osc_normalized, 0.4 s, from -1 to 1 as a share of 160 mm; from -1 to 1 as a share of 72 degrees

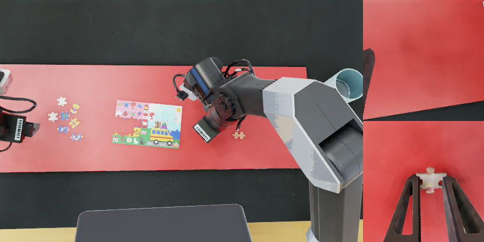R 301 -151 18, 0 0 -100, 64 -77 0, 19. L 308 272 82, 27 -6 -96, -21 -98 1, 95. Camera 150 -3 852, 19 -9 -98, -4 -100 8

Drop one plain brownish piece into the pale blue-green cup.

[-0.010, -0.006, 0.020, -0.001, 0.001, 0.000, 0.63, 0.000, 0.000, 0.000, 0.000, 0.000, 0.000, -1.00]
